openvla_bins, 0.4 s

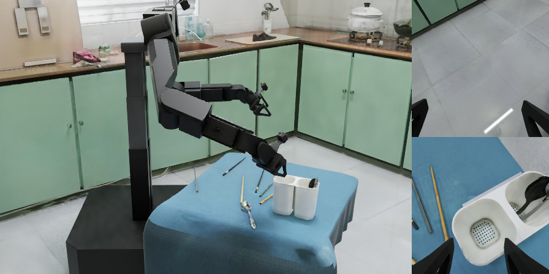R 255 121 1701, 55 56 62, 56 30 -77, 51. L 304 -135 2400, 82 49 29, 2 48 -88, 99. Base. Camera 856, 0 -94 -34

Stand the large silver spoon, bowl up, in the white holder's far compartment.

111 130 132 103 78 140 136 128 128 128 128 128 128 252 128 128 128
